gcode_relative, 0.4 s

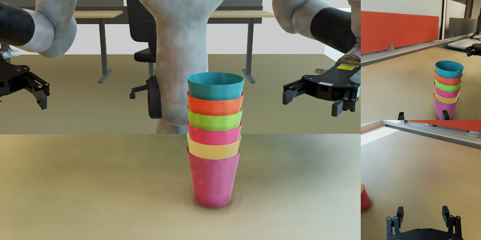R 389 -217 163, 72 58 -38, 62 -79 -5, 69. L 308 192 141, 71 -68 -18, -69 -72 1, 69. Camera 848 -1 305, -94 0 -34, 0 100 0

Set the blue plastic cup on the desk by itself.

T1 G91 G1 X-51.4 Y100.6 Z11.8 A4.7 B-8.3 C16.1 S69.4
T2 G91 G1 X-0.6 Y-73.1 Z-3.1 A-0.9 B-2.0 C-10.0 S69.4
